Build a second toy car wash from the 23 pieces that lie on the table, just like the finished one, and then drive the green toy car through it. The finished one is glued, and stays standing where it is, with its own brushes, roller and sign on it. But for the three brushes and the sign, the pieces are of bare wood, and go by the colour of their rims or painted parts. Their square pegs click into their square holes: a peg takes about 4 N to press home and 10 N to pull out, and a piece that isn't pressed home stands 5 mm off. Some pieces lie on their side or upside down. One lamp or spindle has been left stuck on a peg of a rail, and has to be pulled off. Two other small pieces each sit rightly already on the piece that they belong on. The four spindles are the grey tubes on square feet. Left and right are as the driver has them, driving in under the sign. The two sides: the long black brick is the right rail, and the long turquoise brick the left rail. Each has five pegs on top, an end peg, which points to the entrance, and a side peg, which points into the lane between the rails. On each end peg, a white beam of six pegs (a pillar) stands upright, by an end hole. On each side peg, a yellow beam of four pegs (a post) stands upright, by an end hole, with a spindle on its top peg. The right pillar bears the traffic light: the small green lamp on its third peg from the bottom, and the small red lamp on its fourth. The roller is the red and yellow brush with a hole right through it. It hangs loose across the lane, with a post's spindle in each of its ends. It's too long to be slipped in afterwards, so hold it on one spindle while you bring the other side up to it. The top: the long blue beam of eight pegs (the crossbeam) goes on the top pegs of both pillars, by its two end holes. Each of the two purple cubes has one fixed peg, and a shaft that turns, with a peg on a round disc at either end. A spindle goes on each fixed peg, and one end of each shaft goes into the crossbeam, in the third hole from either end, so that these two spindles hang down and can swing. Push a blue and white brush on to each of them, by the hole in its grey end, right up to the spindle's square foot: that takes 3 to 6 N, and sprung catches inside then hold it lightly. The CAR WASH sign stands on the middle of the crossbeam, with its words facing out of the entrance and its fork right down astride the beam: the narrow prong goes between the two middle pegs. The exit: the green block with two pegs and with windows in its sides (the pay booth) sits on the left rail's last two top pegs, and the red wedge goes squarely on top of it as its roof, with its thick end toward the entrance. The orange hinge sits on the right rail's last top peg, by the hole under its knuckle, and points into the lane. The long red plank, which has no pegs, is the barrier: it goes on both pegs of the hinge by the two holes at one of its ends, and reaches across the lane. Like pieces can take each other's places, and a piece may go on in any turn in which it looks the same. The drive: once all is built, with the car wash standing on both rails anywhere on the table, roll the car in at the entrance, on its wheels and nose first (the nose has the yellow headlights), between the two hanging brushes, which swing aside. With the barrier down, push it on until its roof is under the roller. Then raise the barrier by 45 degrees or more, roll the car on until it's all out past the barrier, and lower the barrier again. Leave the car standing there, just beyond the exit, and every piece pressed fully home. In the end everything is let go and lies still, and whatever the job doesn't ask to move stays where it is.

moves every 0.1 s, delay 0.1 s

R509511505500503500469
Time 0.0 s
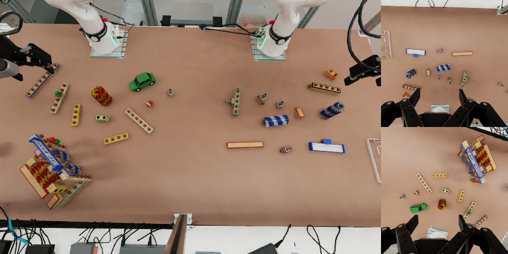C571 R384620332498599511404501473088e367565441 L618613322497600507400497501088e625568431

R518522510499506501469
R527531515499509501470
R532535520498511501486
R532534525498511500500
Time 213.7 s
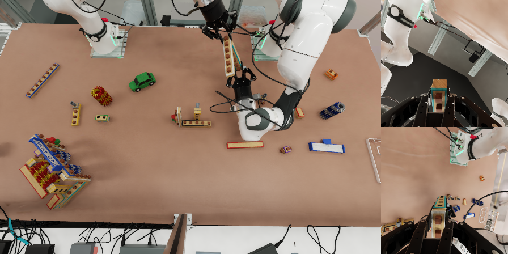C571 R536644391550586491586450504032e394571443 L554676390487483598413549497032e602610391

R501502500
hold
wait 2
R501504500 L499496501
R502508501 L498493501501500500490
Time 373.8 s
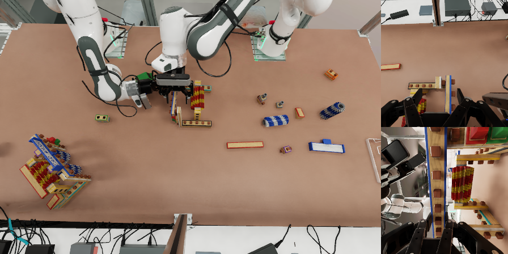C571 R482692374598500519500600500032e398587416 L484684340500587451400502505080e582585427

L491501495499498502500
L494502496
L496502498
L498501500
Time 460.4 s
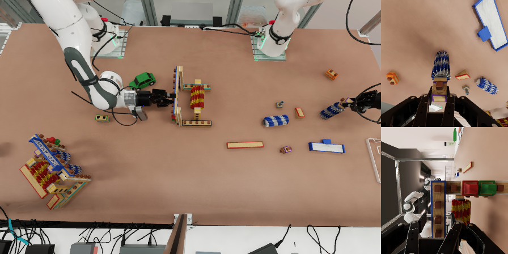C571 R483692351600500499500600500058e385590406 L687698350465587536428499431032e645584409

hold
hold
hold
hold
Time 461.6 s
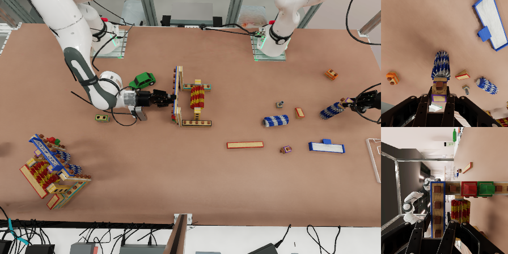C571 R483692351600500499500600500032e385590406 L687698350465587536428499431032e645584409

R499500500500500500468
R499500500500500500468
R499500500500500500468
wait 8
L498483500
L496467500500498500490
L478452501500495500490
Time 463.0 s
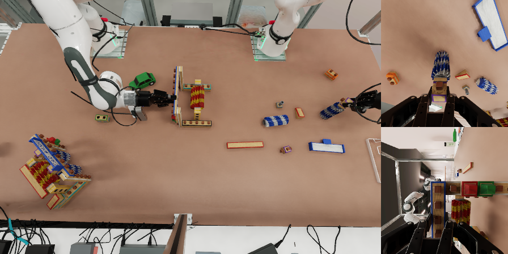C571 R483692351600500499500600500032e385590406 L687697350465587535428499431032e644583410

L459439502501493501490
L447442503501492502490
L442451506501493503490
L442462509500493503490
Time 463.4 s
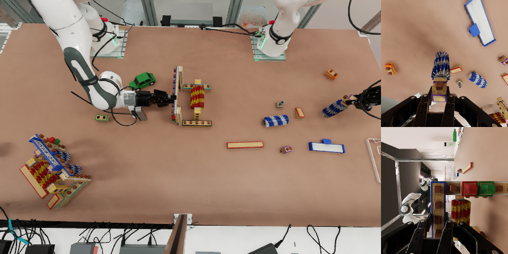C571 R483692351600500499500600500032e385590406 L677684348464587533432500426032e641578416

L456474510501494504490
L455480509500494504490
L453483507500493505490
L446484505500492505490
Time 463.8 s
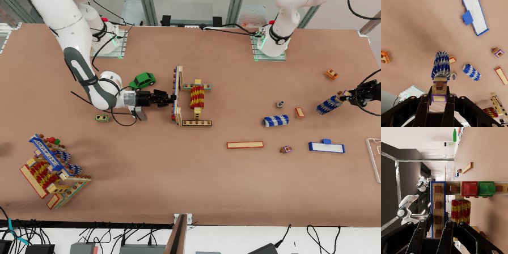C571 R483692351600500499500600500032e385590406 L666679350462587533435501424032e638573423

L454485503499493504490
L453485502498493504490
L450484501498492504490
L445483501498491505490
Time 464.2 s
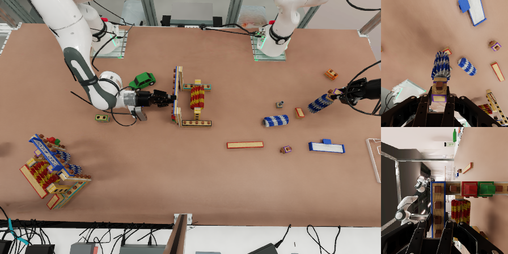C571 R483692351600500499500600500032e385590406 L654677350460586532439501421032e635570427

L455484501498493504490
L454484502498493504490
L452484502498492505490
L446483502498491505490
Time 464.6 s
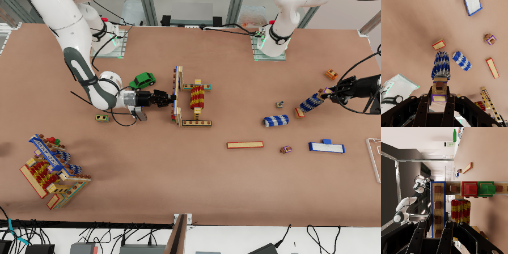C571 R483692351600500499500600500032e385590406 L642675350458586529443500418032e633568432

L455485502498493505490
L454484502499493505490
L452483502499492505490
L447482501499491505490
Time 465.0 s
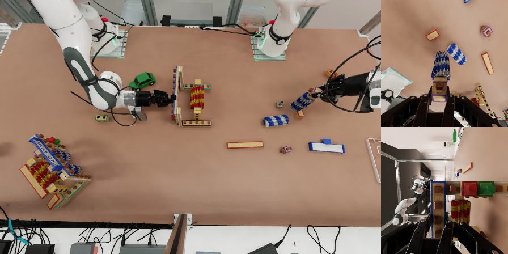C571 R483692351600500499500600500032e385590406 L630673350455585527448499415032e631567437

L456484502499493504490
L454483503499493504490
L452483503499492505490
L447482502499491506490
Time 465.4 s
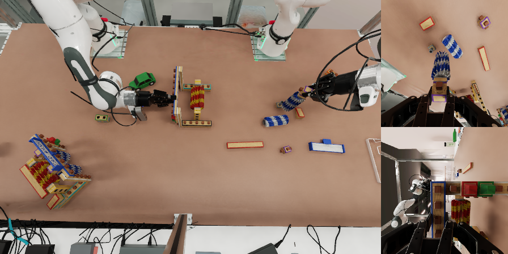C571 R483692351600500499500600500032e385590406 L619671350453585525452499412032e630565440

L456484502499493505490
L455483503499493505490
L453482502499493505490
L448481502499492505490
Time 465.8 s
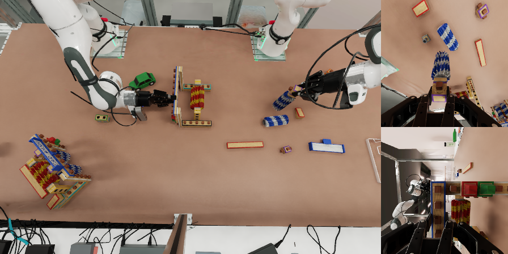C571 R483692351600500499500600500032e385590406 L607670350450584522457498410032e628565444

L457483503499493505490
L456483503499493505490
L454482503500492506490
L449481503500492506490
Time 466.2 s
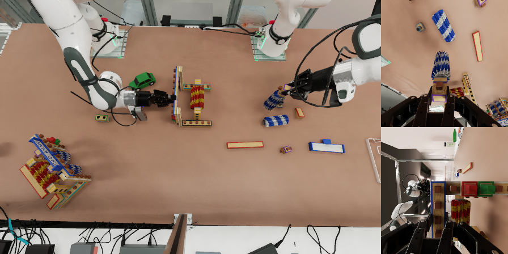C571 R483692351600500499500600500032e385590406 L595668350448583519461498408032e627564447

L457482503500493505490
L456482503500494505490
L454481503500493506490
L449481503500492506490
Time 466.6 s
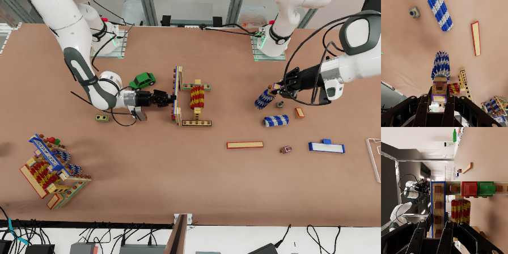C571 R483692351600500499500600500032e385590406 L583666350446582517466497406032e626564449

L458483503500493506490
L457482504500493506490
L455481503501493506490
L450480503501492506490
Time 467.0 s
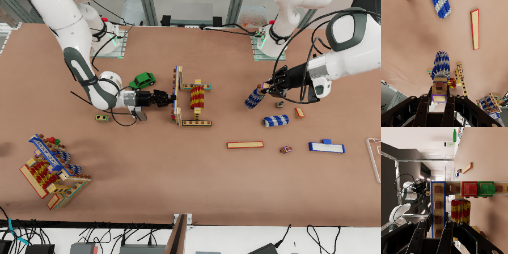C571 R483692351600500499500600500032e385590406 L572664350444581514471497404032e624563450

L458482503501494505490
L457482503501494505490
L455481503501493506490
L452480502501493506490
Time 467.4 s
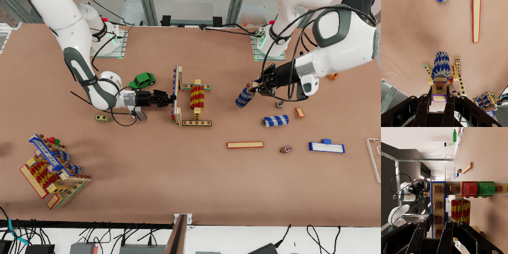C571 R482692351600500499500600500032e385590406 L560662350442580512476497403032e623563451

L459481502501494506490
L462481502501495506490
L467481501501495506490
L470482500501495506490
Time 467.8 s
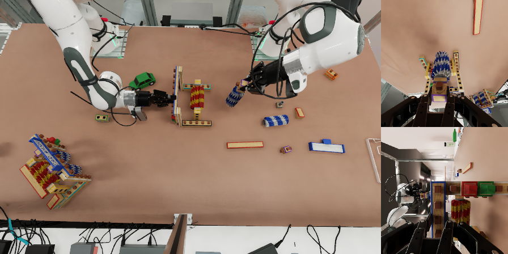C571 R482692351600500499500600500032e385590406 L550661351440579510480497402032e622563451

L472482500501495505490
L474483499501496505490
L477483499501496505490
L479483499501497505490
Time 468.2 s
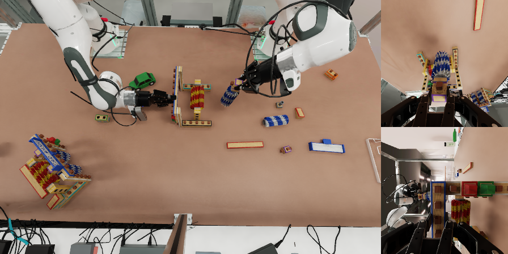C571 R482692351600500499500600500032e385590406 L544660351439579508483497402032e621563451

L480483498501497505490
L480483498501497505490
L479483498501497505490
L481484498501498505490
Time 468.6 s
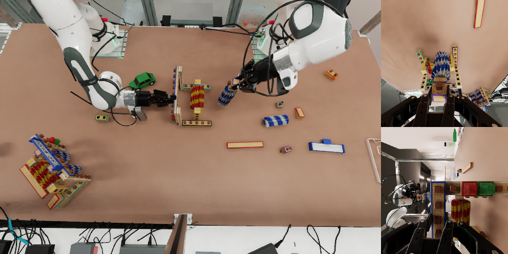C571 R482692351600500499500600500032e385590406 L542660351439579507484497401032e621563451

L484484498502498505490
L487485497502498505490
L488485496501498505490
L488486497501498505490
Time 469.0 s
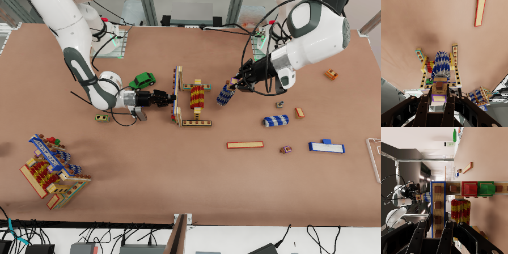C571 R482692351600500499500600500032e385590406 L541659351439579507485497401032e621563452

L488486497501499505490
L490488498501499504490
L494492499
L497496500
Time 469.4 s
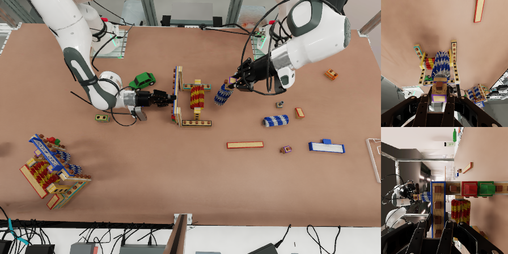C571 R482692351600500499500600500032e385590406 L538656350436576506486496401032e621563452

hold
hold
hold
hold
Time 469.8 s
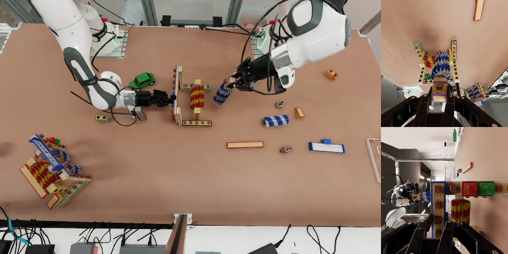C571 R482692351600500499500600500032e385590406 L538656350435576507487497401032e620563452

L486498500501499501490
L470496500501497501490
L457494500501496502490
L462497497500496501490
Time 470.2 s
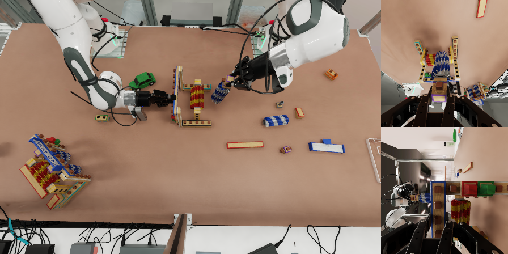C571 R482692351600499499501600500032e385590406 L532654352434575507488499401032e620564451

L460498495499495501490
L460498493500494501490
L455497493500493501490
L464498493499495501490
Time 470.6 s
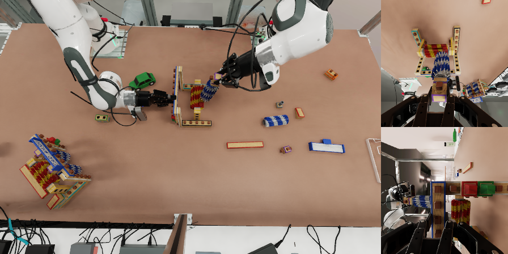C571 R482692351600499499501600500032e385590406 L520652352432573506492501400032e617564449

L461501493499495501490
L460505493499494502490
L458506492499493502490
L464520493499495502490
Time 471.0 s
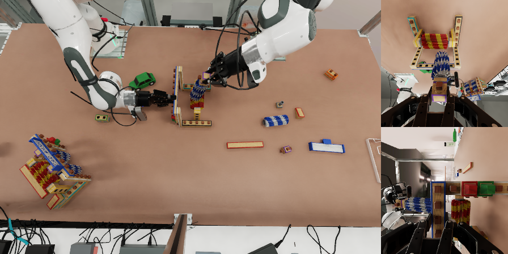C571 R482692351600499499501600500032e385590406 L509652352431572503497501400032e614565446

L472532494499496501490
L482536493
L488535492
L491531492497500500490
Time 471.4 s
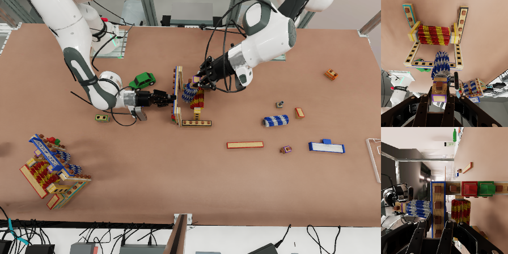C571 R482692351600499499501600500032e385590406 L502661352430571503500504400032e610567441

L491528493496500500490
L491527494496500500490
L490527494495500500490
L490528495495501500490
